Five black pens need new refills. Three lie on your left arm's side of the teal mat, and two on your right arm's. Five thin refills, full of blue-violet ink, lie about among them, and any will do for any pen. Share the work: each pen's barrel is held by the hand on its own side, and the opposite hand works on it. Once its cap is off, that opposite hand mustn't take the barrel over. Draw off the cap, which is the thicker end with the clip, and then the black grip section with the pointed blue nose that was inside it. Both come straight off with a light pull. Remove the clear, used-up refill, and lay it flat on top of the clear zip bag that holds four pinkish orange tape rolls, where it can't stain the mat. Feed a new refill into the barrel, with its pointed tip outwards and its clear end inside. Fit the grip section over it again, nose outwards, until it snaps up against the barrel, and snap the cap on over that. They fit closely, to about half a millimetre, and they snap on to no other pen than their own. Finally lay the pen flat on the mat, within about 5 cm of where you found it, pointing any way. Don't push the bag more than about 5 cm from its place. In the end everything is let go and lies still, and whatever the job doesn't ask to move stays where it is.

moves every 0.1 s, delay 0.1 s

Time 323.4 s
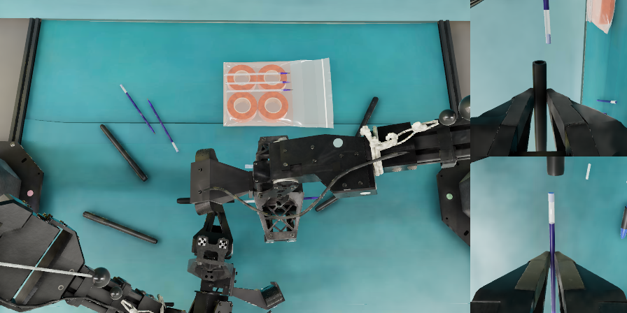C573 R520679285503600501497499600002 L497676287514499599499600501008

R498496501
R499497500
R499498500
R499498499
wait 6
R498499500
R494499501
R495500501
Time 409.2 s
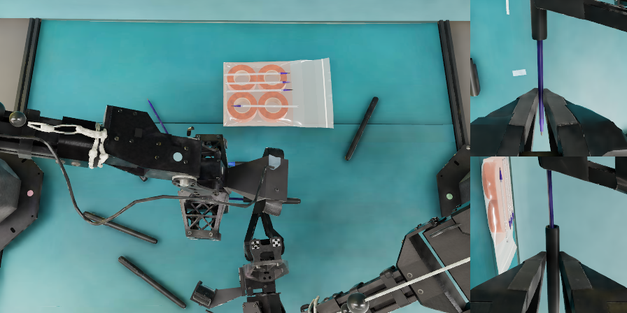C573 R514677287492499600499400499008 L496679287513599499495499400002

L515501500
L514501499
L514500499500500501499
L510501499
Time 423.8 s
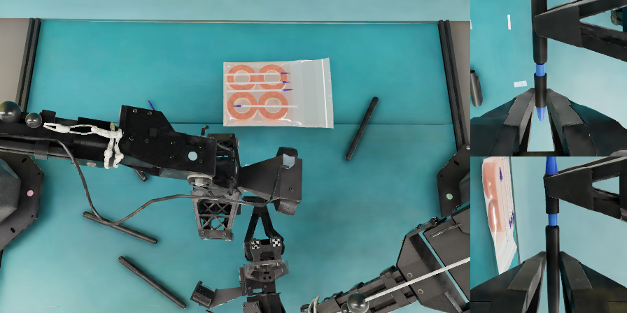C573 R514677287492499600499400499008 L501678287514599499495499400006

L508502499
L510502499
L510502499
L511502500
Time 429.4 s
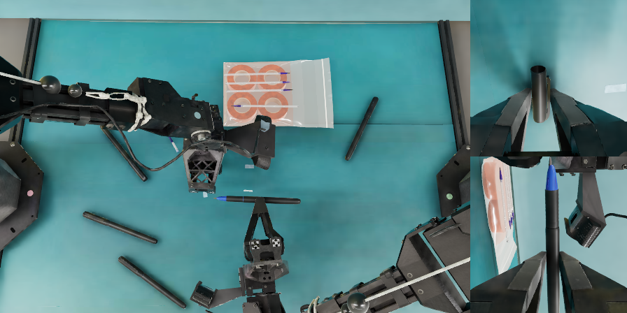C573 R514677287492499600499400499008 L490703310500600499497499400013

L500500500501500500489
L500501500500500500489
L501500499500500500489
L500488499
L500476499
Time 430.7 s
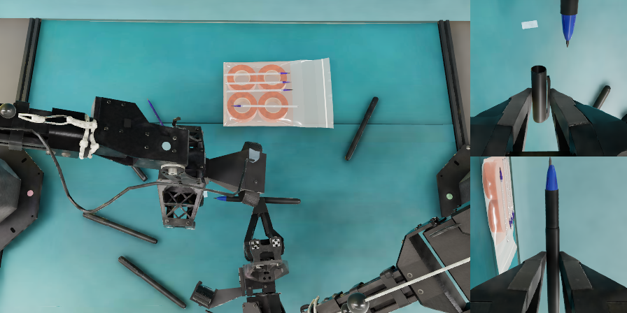C573 R514677287492499600499400499008 L484681291498600500495500400012

L512489493
L508493497
L506495498
L505496497
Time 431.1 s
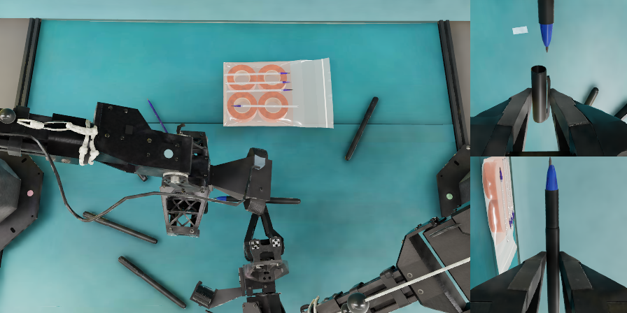C573 R514677287492499600499400499008 L486679289500600500495500400012

L505495498
L505496498
L504496498
L502498498
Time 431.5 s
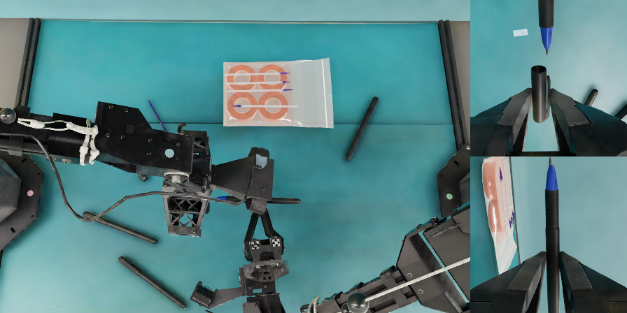C573 R514677287492499600499400499008 L486678289500600500495500400012

L501499498
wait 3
L501500499
L502500499
L503500498
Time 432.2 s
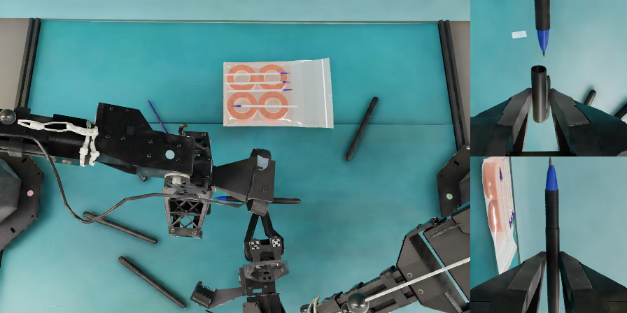C573 R514677287492499600499400499008 L487678288501600500495500400012

L504500498
L503501498
L503500498
L504500498
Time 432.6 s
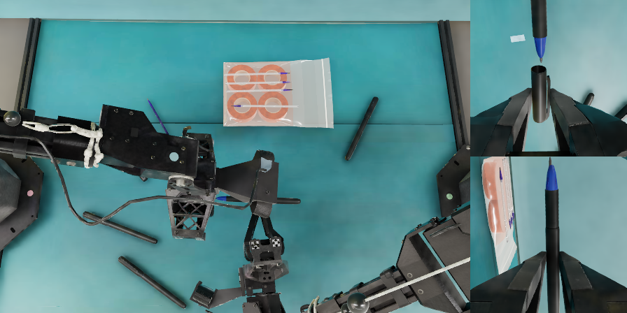C573 R514677287492499600499400499008 L488678288501600500495500400012

L507500498
L508500499
L508501500
L506500500
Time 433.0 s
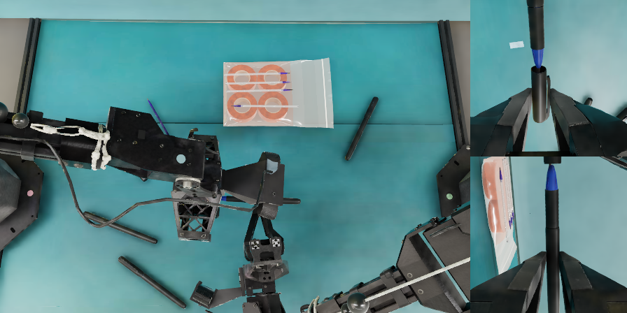C573 R514677287492499600499400499008 L490678287501600500495500400012

L506500499
L507499500
L506499500
L504499500
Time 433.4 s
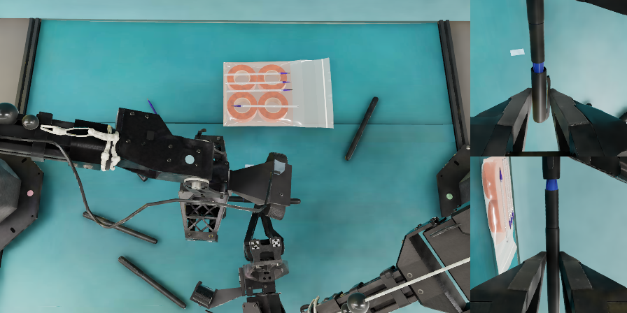C573 R514677287492499600499400499008 L493679287501600500495500400012

hold
hold
hold
hold
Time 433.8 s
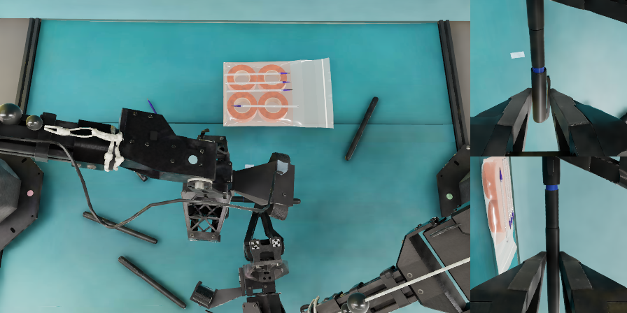C573 R514677287492499600499400499008 L493679287501600500495500400012

L501500500
L502500500
L505500500
L507500500
L506500500
L506499500
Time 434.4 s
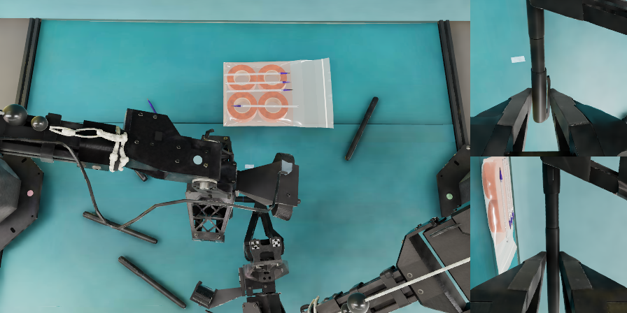C573 R514677287492499600499400499008 L495679287501600500495500400012

L507500500
L507500500
L507499500
L508499500
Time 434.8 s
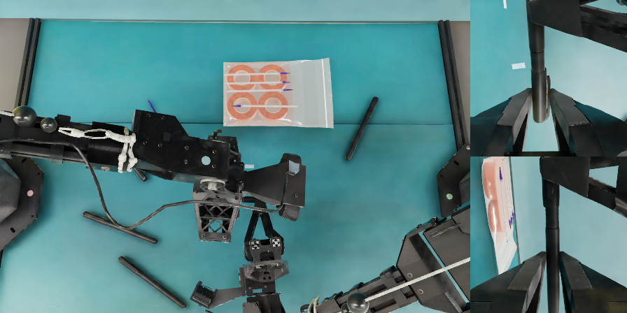C573 R514677287492499600499400499008 L497679287501600500495500400012

L507499500
L507499500
L508500500
L507500500
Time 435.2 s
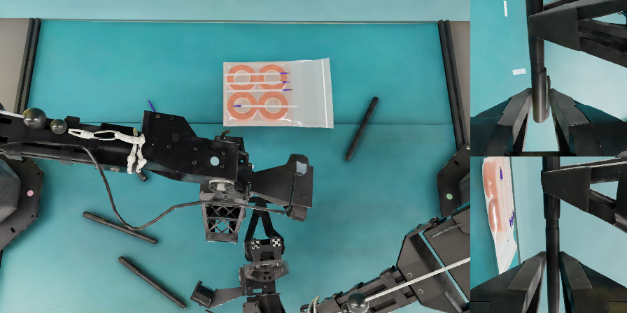C573 R514677287492499600499400499008 L500679287500600500495500400012

L504500500
L503499499
R498499500 L503499500
L503499500
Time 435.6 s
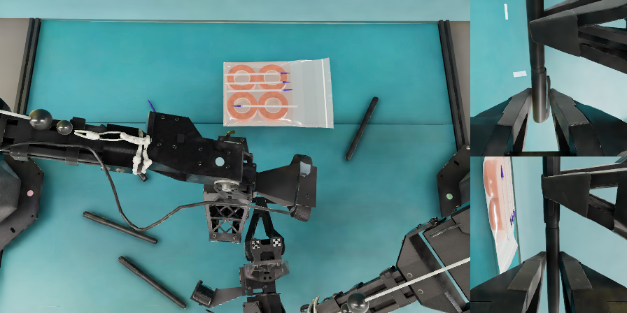C573 R514677287492500600499400500008 L500679287499600501495501400012

R498499499 L503498499
R499498500 L503498499
L502499499
L503499500
L501499500500500499515
L499499500500500499515
L490493500500500499512
L479487501
R512497503496502502492 L457486502
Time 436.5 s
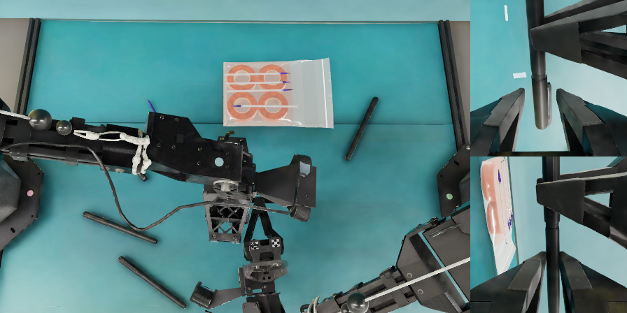C573 R513677287491498600500400498008 L500679287500600501495500400024

R522493505493503504492 L442487503
R532488507486507512492 L428490503
R536487508480511518492 L422493504
R535491506477515522492 L423493504500499503500
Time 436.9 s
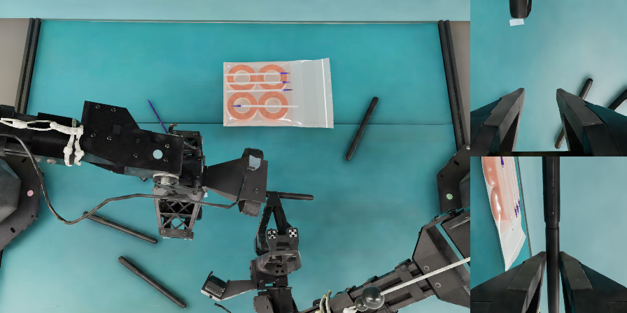C573 R521676289496508600509401508008 L481674288501600500495500400024

R532496506477517523492 L427493503500498507500
R530500506478520523492 L449494501500497512500
R528501508478522524492 L470494500501496516500
R525503507480524524492 L485496499500497515500
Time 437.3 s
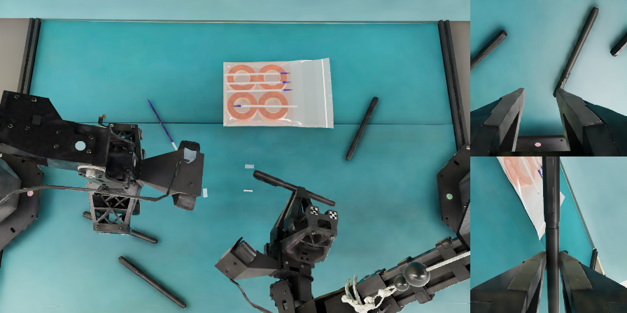C573 R531675290509535593541413528008 L461671289493600501497500400024

R523504506481525524492 L494497499500498511500
R523505505482527523492 L497500499500499507500
R521505504483527523492 L497502500500500504500
R521507503484529522492 L498502500
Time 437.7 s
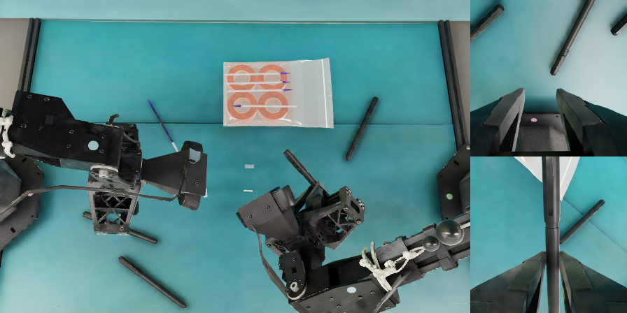C573 R538677291521559578574438527008 L458669289483598501500501400024

R519508503485530522492 L498502500
R519510502486532521492 L498502500
R519510503487533521492 L498502501
R518511501487534520492
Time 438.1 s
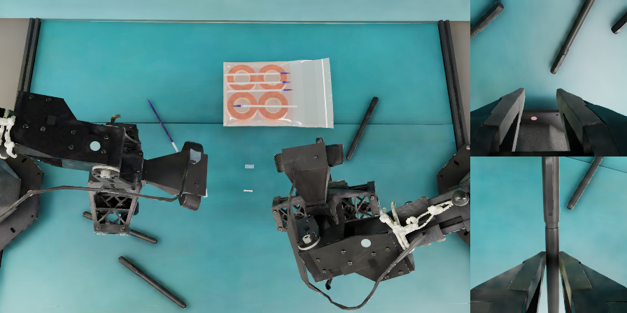C573 R543679292527577558594466502008 L458669289481598501500501400024

R517512501487534519492
R517514501488535518492
R516515501489536518492
R515518501489538517492
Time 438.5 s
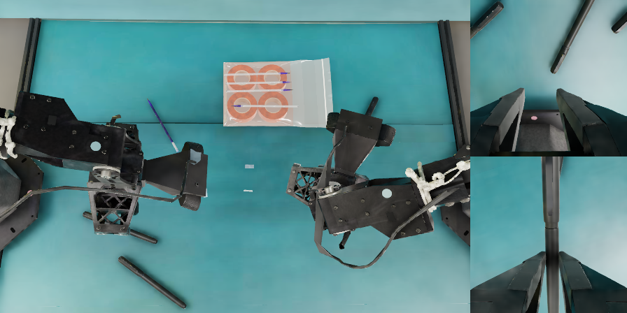C573 R548682293525590536593489464008 L458669289481598501499501400024

R515520501489538516492
R515527500490538514492
R514532500490538513492
R511537499492526509492
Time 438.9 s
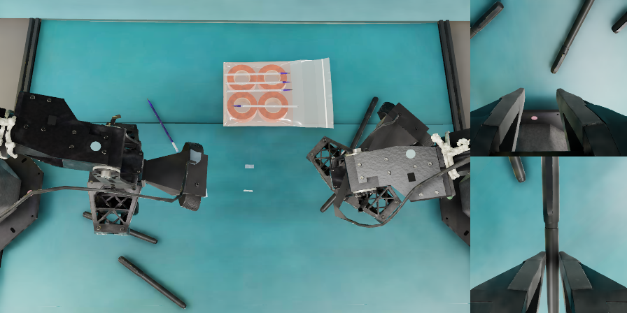C573 R552689295516597515567501426008 L458669289481598501499501400024

R507539499495515505492
R505533498497506501492
R505529497498503498492
R506519498498501497492
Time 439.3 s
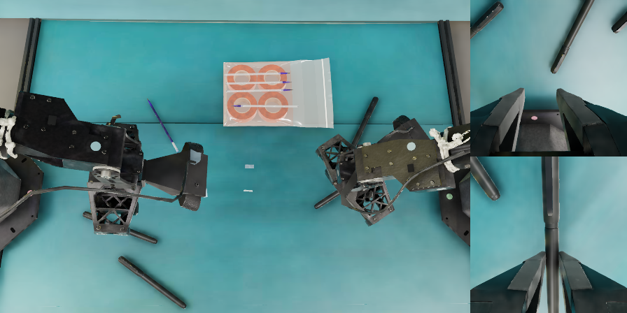C573 R553699295510599508552502415008 L458669289481598501499501400024

R505512498499501498492
R506508499499501497492
R506507499499500497492
R506507499499500497519
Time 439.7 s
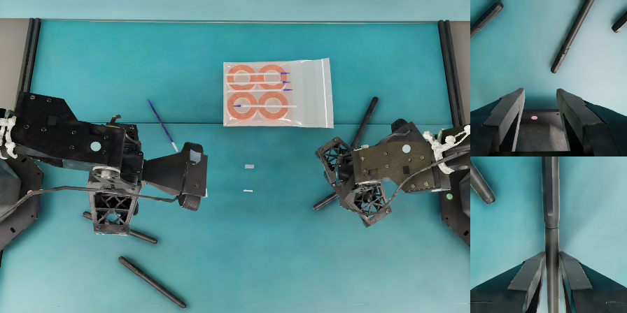C573 R553701295509599508552502414008 L458669289481598501499501400024

R505507498499500497519
R504506499499501497515
R503504499
R502501499
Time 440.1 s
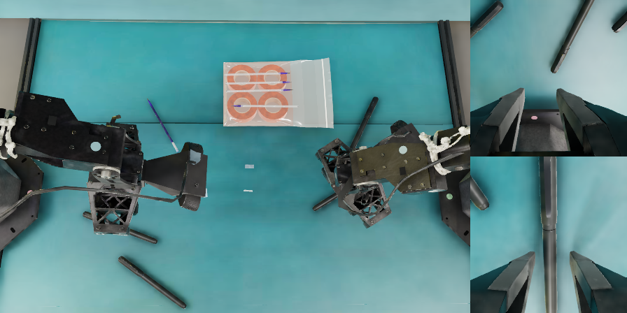C573 R554702294512599507551500414026 L458669289481598501499501400024

hold
hold
hold
hold
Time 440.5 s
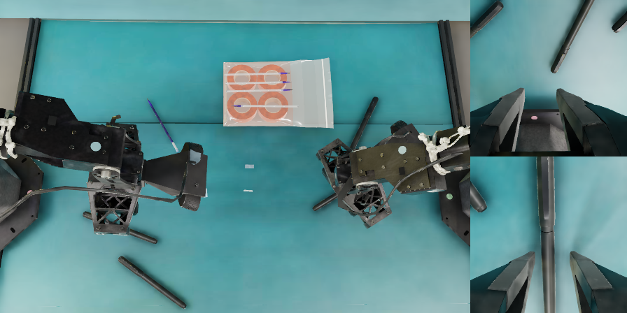C573 R555703294512599507551500414026 L458669289481598501499501400024

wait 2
R500489501
R500477501
R503473516500492502500
R505475531500484503500
R511485547500478502500
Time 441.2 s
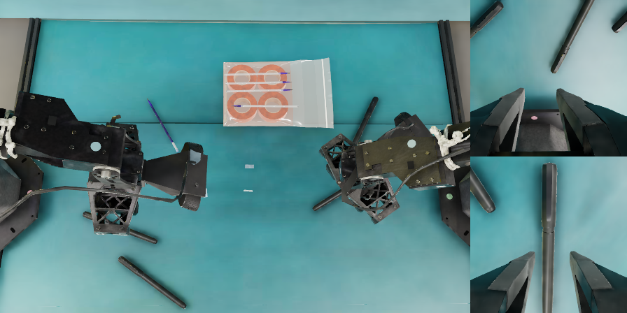C573 R556697297513599507557499418026 L458669289481598501499501400024

R516493553500476501500
R517497554500475501500
R515497553501475502500
R511501541501481502500
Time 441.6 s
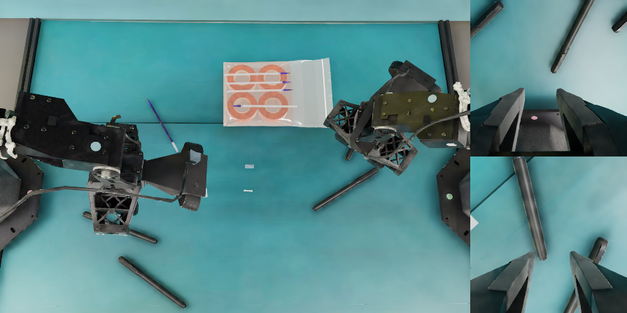C573 R562695314511599509580497440026 L458669289481598501499501400024

R508504530501487502500
R503509515501493502500
R501512507501497501500
R500509502
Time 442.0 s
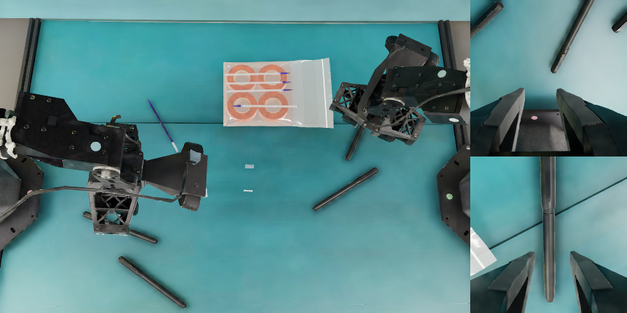C573 R565697323508599511588498453026 L458669289481598501499501400024

R500505501
R499501501
hold
hold
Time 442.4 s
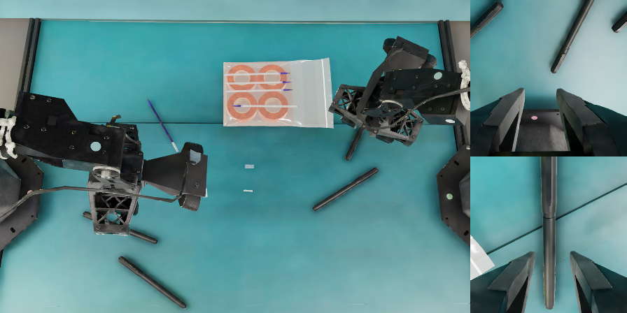C573 R565698323508599511589498454026 L458669289481598501499501400024

hold
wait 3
R500504501500501501500
R500507502
R499508502500502500500
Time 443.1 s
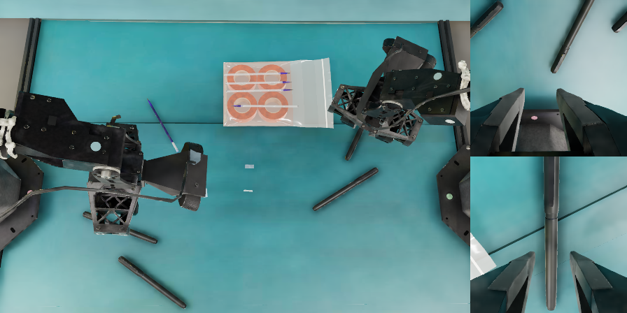C573 R564699324507599512589499454026 L458669289481598501499501400024

R500508502
R501509501
R501508501
R501505501
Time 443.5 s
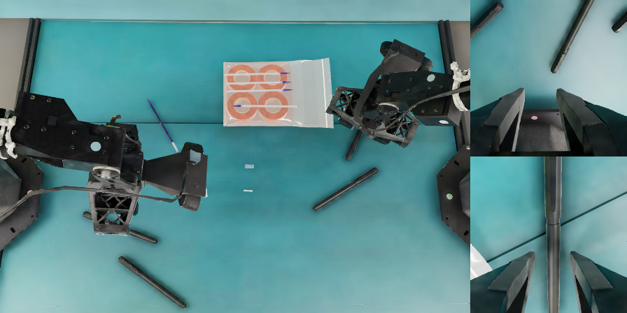C573 R564702324507599511588499453026 L458669289481598501499501400024

R500502501
hold
hold
hold
R501500501500501500474
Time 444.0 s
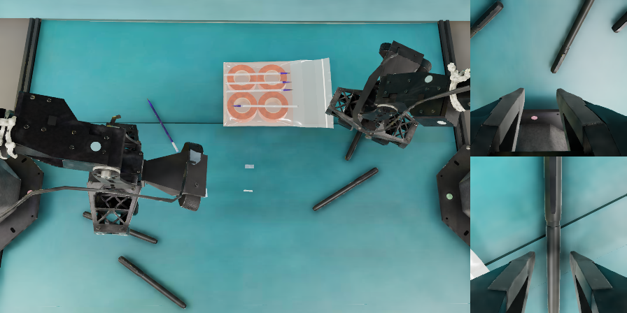C573 R564703324507599511588499453026 L458669289481598501499501400024

R502500501500501500474
R501500500500501500486
R501500500500500500492
R501500500500500500492
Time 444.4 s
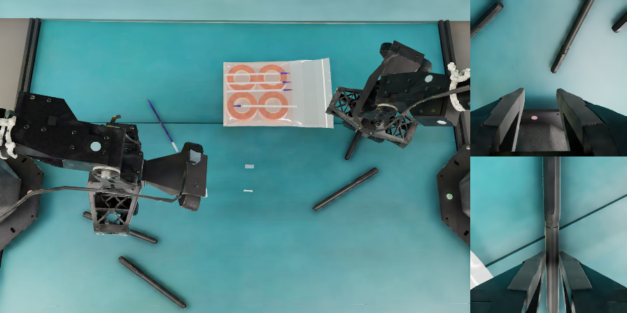C573 R564703324507599511588499452008 L458669289481598501499501400024

R500500500500500500492
R501489499
R500475500
R494460498502490495492
R487452497505481491492
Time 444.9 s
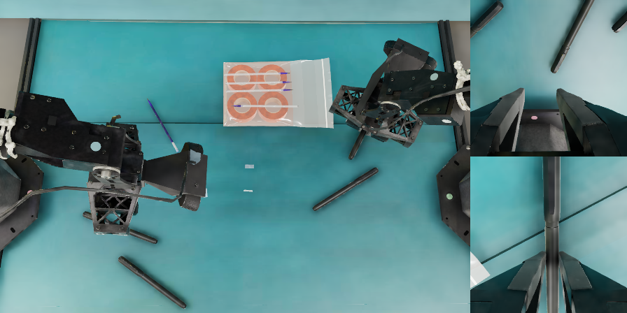C573 R566699324510599511588496453008 L458669289481598501499501400024

R482457493507473486492
R479465491509470484492
R478473490511470483492
R479479490511471482492
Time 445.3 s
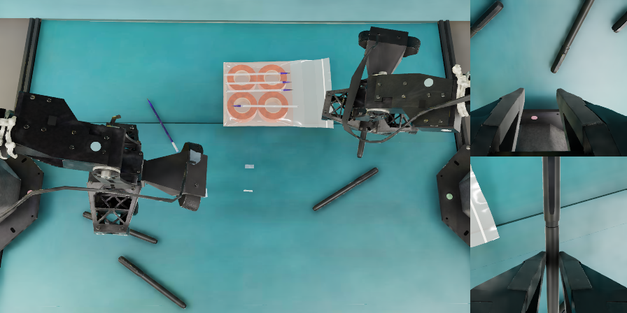C573 R562687322523595523596482479008 L458669289481598501499501400024

R478481490513471482492
R476482489514472483492
R474484488515473484492
R473484488516474484492
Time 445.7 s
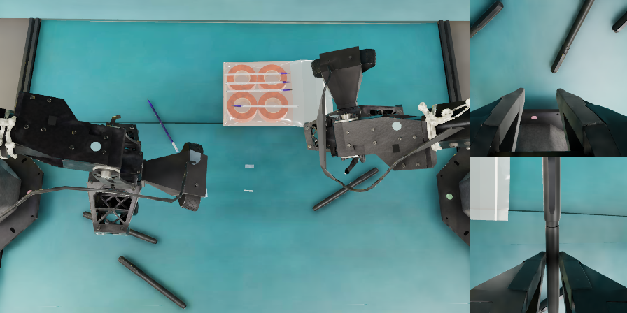C573 R557682319532583545592461507008 L458669289481598501499501400024

R472486486517475484492
R472486486519475485492
R470487484520476486492
R468487483521477487492
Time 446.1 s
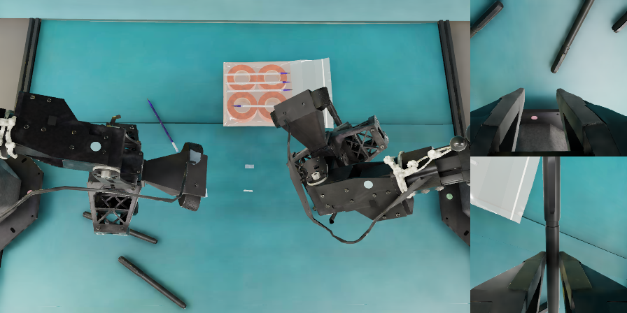C573 R549679315531565569576440522008 L458669289481598501499501400024

R466487481522479489492
R464488480523479490492
R461489477524480491492
R458490474525481493492
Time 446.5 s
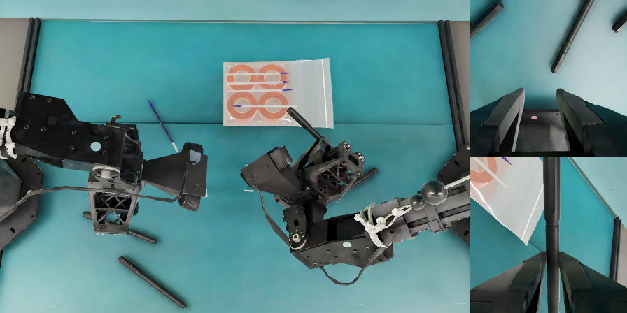C573 R539677310520540589559422522008 L458669289481598501499501400025

R451491468527482495492
R446492464527483497492
R441495459524486499492
R438497456521489502492
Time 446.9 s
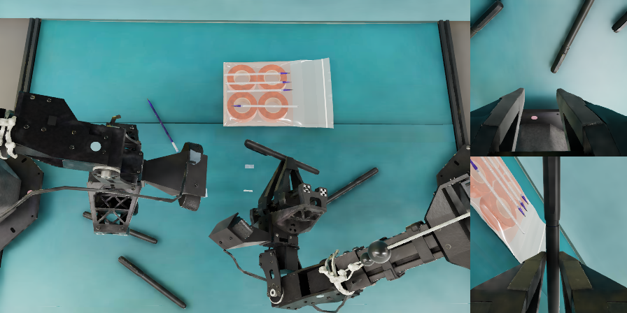C573 R523676302503510599547412507008 L458669289481598501499501400025

R446497461514493504492 L514495500500500505500
R457497467508495504492 L527489501500501509500
R470494476503497504492 L547480501501502516500
R478493481501498505492 L561474502501502520500
